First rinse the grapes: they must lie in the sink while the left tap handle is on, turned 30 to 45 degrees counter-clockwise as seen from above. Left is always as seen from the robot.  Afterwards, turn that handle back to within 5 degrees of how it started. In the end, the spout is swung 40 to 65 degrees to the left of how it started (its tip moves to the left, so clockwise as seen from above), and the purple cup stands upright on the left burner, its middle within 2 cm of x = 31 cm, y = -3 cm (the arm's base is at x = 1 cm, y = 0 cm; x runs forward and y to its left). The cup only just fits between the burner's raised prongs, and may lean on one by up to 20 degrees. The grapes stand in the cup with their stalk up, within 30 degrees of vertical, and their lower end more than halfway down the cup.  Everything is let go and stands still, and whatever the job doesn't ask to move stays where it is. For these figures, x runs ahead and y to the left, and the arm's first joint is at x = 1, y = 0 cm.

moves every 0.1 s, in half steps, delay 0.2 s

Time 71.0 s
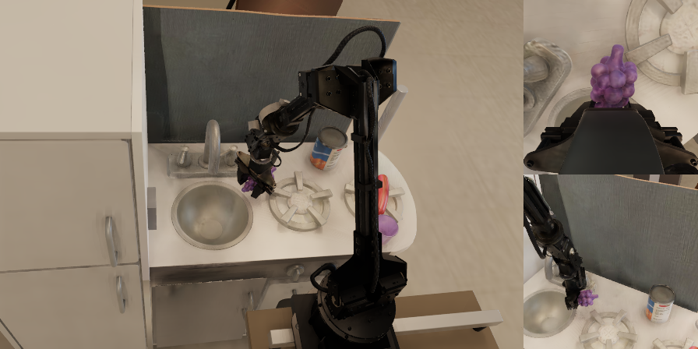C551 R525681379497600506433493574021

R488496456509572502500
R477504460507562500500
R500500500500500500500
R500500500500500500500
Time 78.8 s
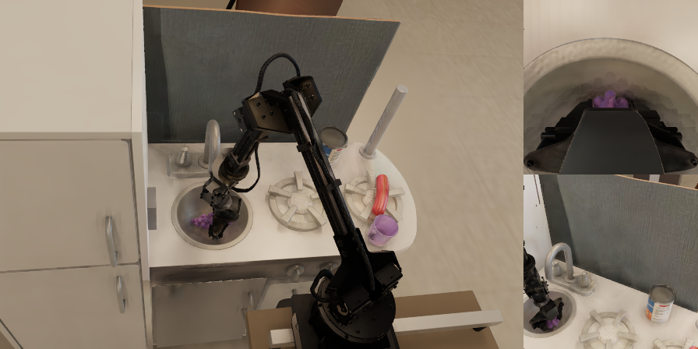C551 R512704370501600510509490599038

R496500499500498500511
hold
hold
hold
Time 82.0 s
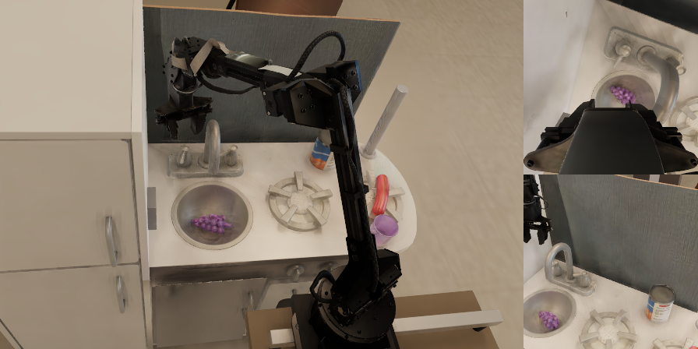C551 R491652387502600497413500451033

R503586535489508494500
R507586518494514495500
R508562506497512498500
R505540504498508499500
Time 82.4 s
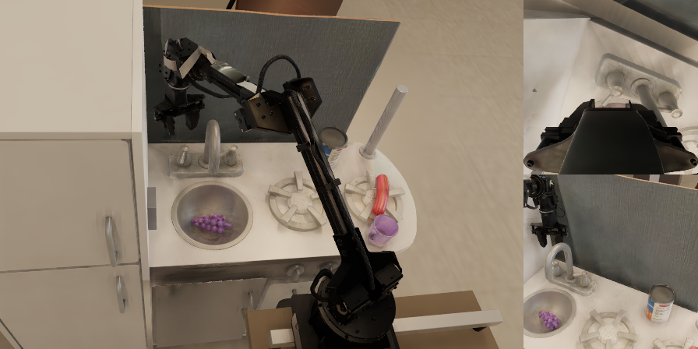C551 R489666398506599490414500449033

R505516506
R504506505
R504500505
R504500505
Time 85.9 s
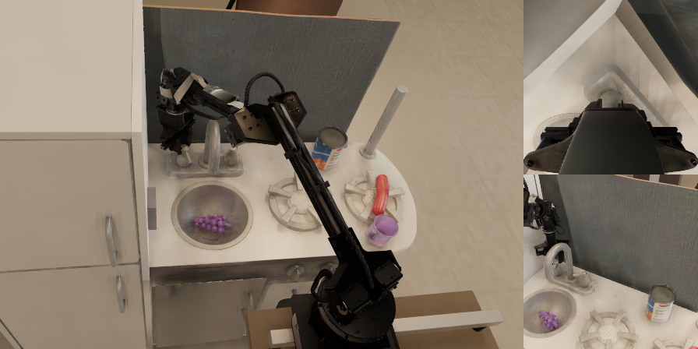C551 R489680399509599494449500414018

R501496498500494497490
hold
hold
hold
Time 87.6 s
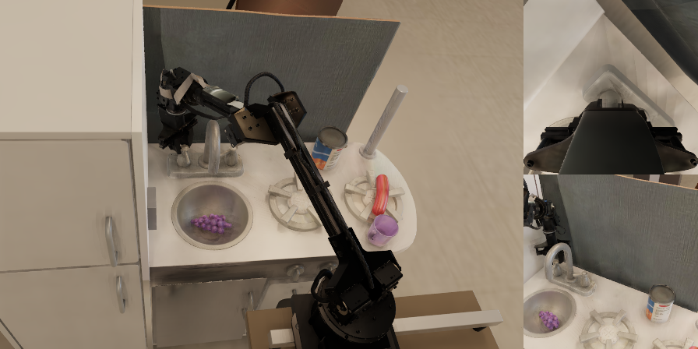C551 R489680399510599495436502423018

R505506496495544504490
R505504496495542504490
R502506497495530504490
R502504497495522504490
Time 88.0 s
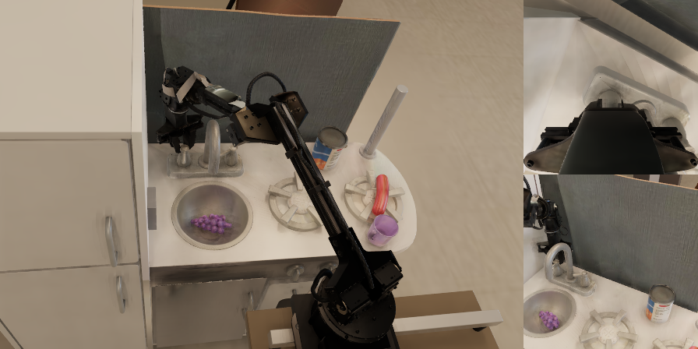C551 R490680400509599493417503444018

R501504496495514504490
R502506497495508504490
R501506496495506504490
R500504497496506505490
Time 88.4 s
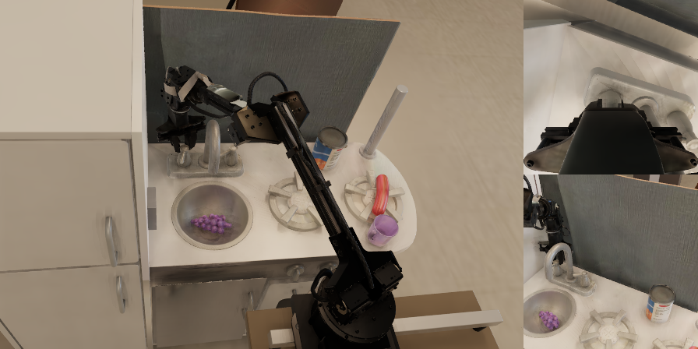C551 R490680400508599492412503453018

R501506496495506504490
R501506496495506504490
R500504497496504505490
hold
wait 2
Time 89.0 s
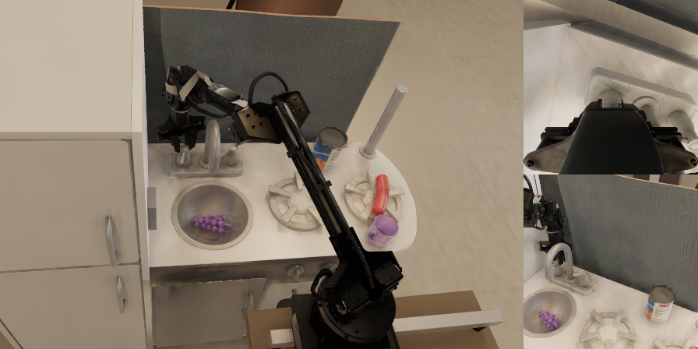C551 R490680400506599491411502455018

hold
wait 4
R500500500500502500515
R500500500500500500515
R503502500501500498512
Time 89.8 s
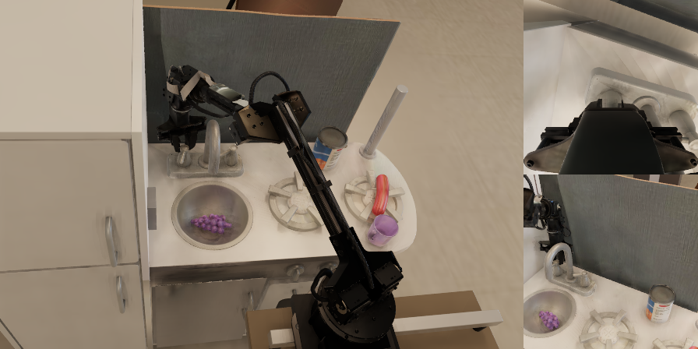C551 R490680400505599490410500455019

R500498503
R500498503
hold
hold
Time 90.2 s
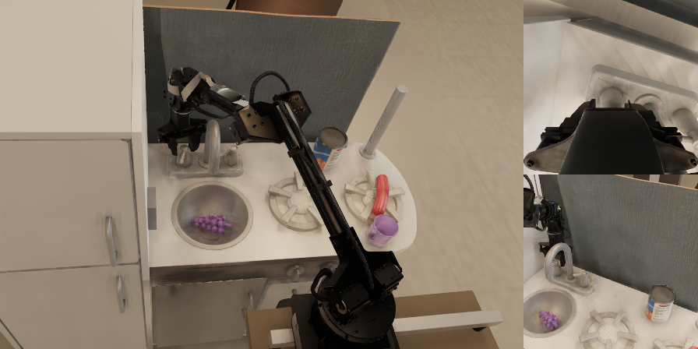C551 R491680399505599488410499456031

R499488502500498500500
R497478500
R497452500502494501500
R494428498504492501500
R495398494508496503500
R499386492511498506500
R516388479514506505520
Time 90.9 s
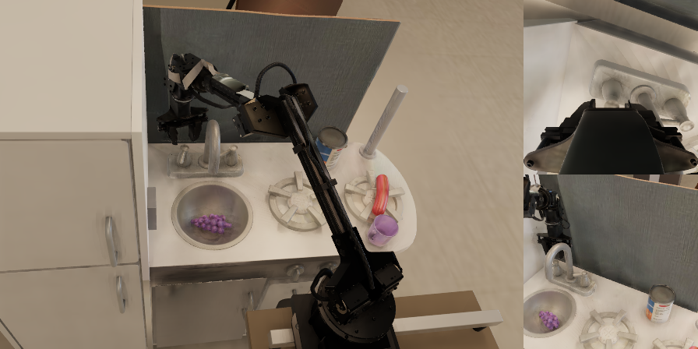C551 R491670399504599490410499456031

R531398469515516506520
R552434454515524506512
R565464447512528504500
R558504453504526501500
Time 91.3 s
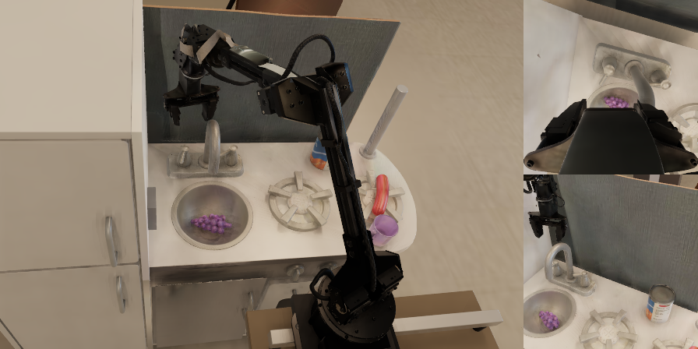C551 R495652393500600497407499462050

R539528469503524500500
R507540488501528498500
R481542498501534498500
R460528510501542498500
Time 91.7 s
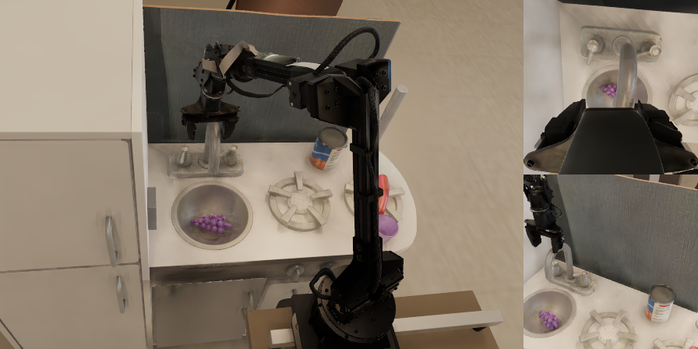C551 R502653385499600501402499480051

R451518515498548499500
R450506517500540500500
R458506516501534498500
R472506511501524498500
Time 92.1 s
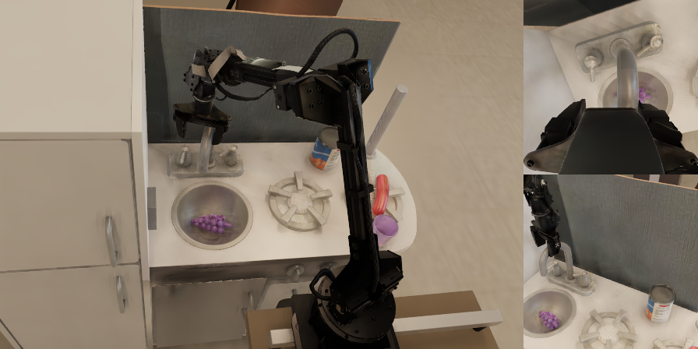C551 R497657388498600501401498516051

R484504508501512498500
R492504501
R496504499
R497502498
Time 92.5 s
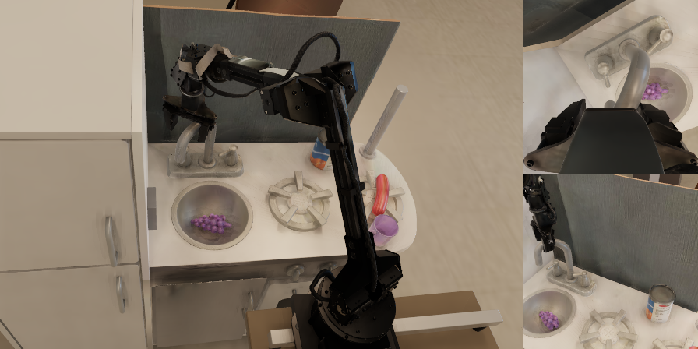C551 R493657391498600501405498532051

hold
hold
hold
hold
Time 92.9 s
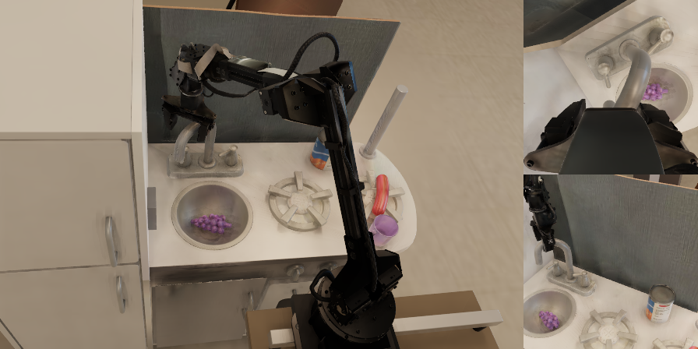C551 R493657391498600501405498532051

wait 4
R504490498
R506480495
R527460488
R544440485502498501500
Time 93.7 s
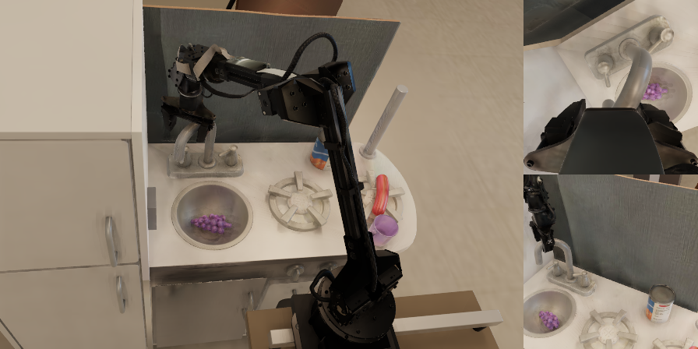C551 R492657390499600501405499531051

R580450480502494501500
R607464478500490503500
R637492481500490503472
R648510484504492505472
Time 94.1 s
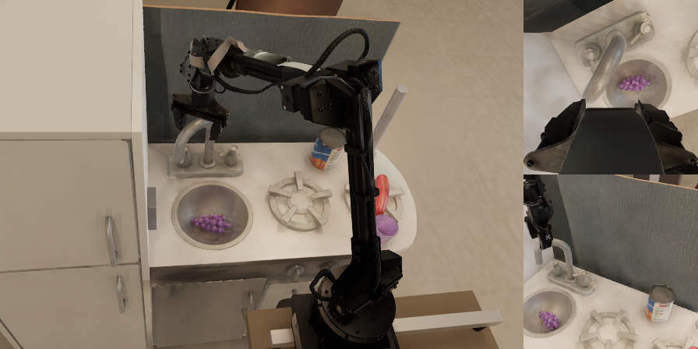C551 R501650384500600500403500524051

R653524480502494504483
R652526477501494506500
R651528476500494507500
R651532476502496507500
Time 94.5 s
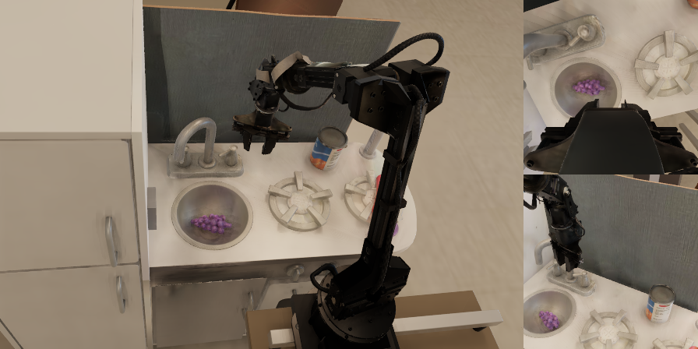C551 R528653380500600501400500509024

R652532475502498507500
R652532472501498506500
R653534470502498504500
R653538467501498506500
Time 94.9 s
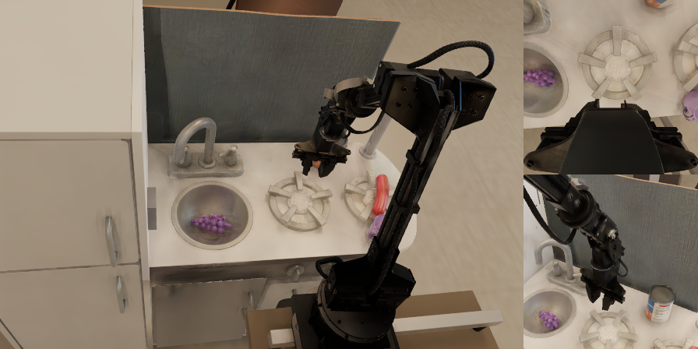C551 R555659376497600501400497495024

R648542464499500504500
R644542466499502504500
R622542472500506503500
R603544473502510501500
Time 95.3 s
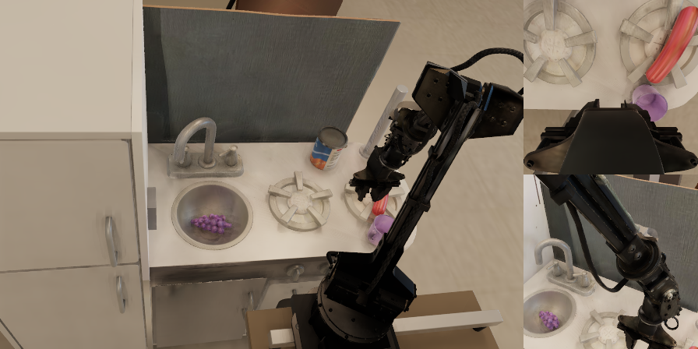C551 R582667370495600499401495484024

R568534479502508501500
R547522488502508501500
R525512494
R512504497
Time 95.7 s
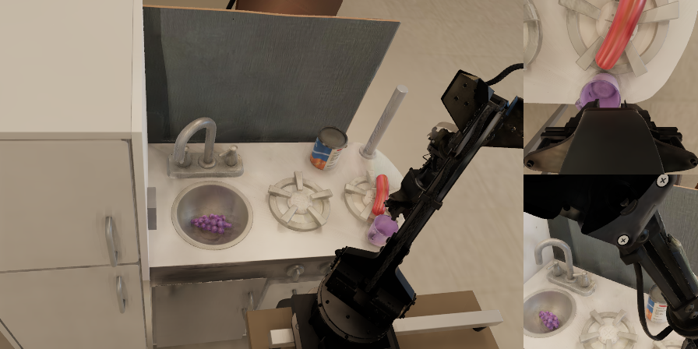C551 R598674366494600499401494485024

R507500498
R507498500
R507500498
R507500498
R504498501
hold
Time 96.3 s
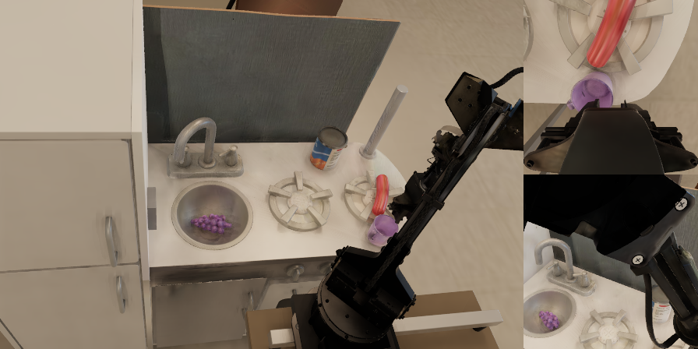C551 R600675366494600499401494486024

hold
hold
R497508500
R496516502
R494528501
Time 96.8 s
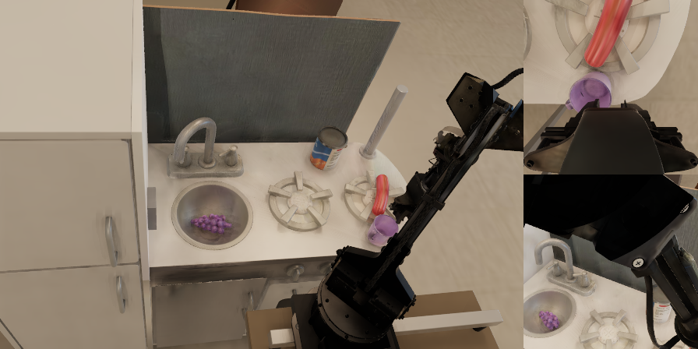C551 R601675366494600500401494487024

R492532501
R490530503
R490518503
R493516502
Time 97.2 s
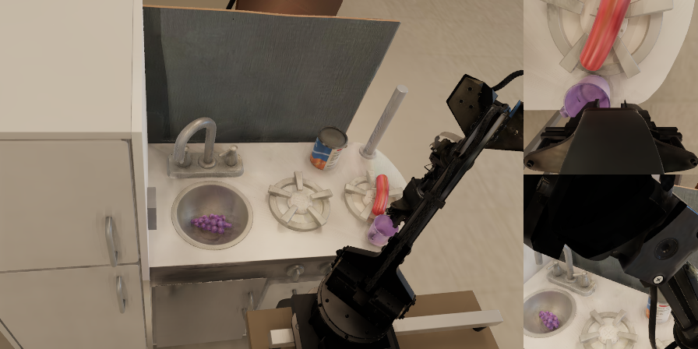C551 R600680365494600500401494488024

R496516502
R494516501
R494516501
R495512504
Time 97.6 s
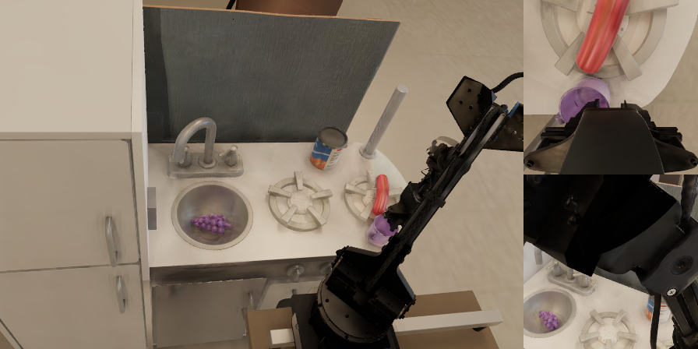C551 R600683365494600500401494489024

R496510502
R496512502
R494508501500498500476
R494506501500498500476
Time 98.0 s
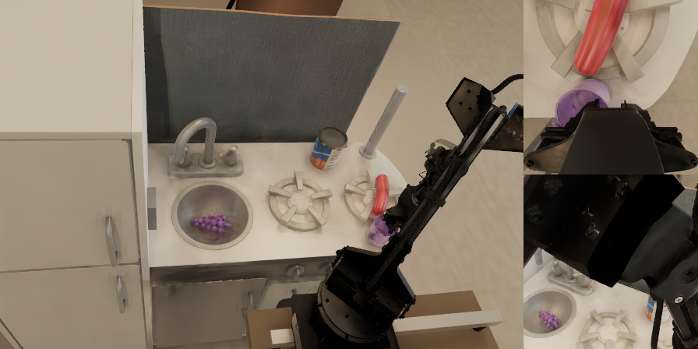C551 R600685365494600500401494489024

R495502504500498500489
R495500504500498500494
R495500504500498500494
R496502502500498500494
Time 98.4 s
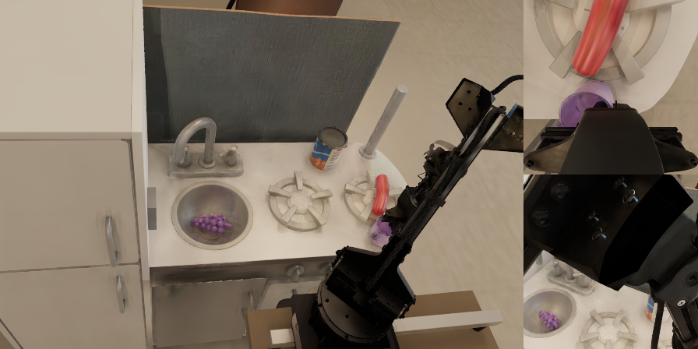C551 R600685365494600500401494489006

R496502502
R496502502
R496500502
hold
R498496499
R498490496
R496474492
R494460488
R480448490
R466446492
R443456502500502500494
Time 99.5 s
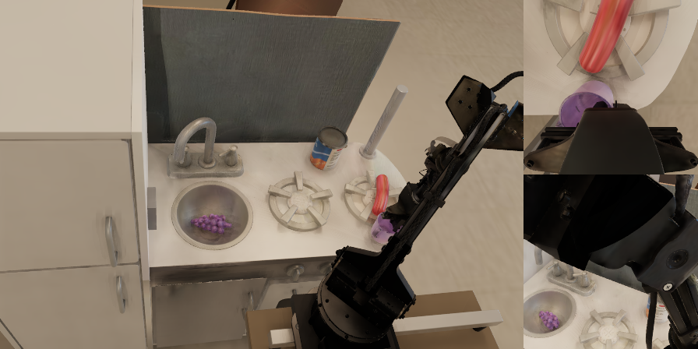C551 R599681365495600502401495488006

R424464511498504499494
R412476521
R405482529500500500494
R408490536
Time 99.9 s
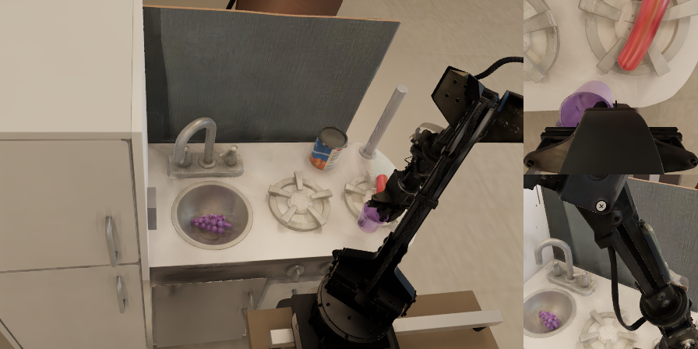C551 R588674366495600501400495492006

R410494542499500502495
R416500544
R421504548500498500495
R436512535
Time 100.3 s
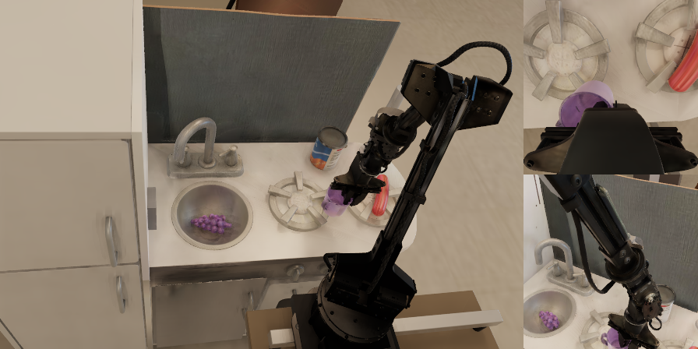C551 R570673373495600502400495494006

R452518527497498500494
R475516514
R490514507
R499506502
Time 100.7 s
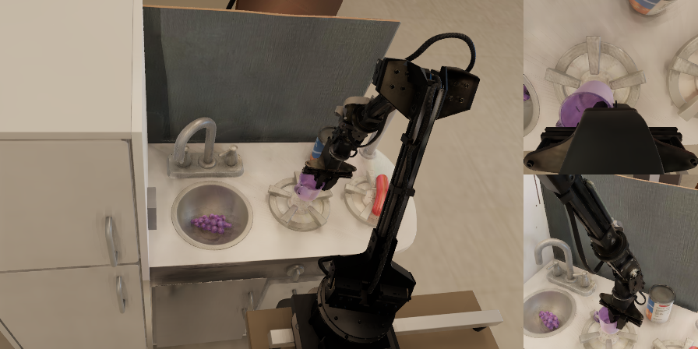C551 R559675381494600503400494494006

hold
hold
hold
hold
